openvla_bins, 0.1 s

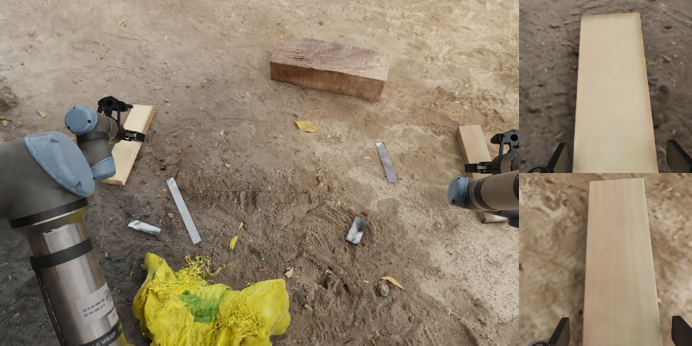R 699 -16 1132, 10 0 99, 99 -2 -10, 88. L -449 -121 1239, 4 5 100, 99 14 -5, 88. Camera 1056, -2 -49 -87

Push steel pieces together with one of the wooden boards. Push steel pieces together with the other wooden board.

128 128 129 128 128 128 255 128 128 129 128 128 128 255
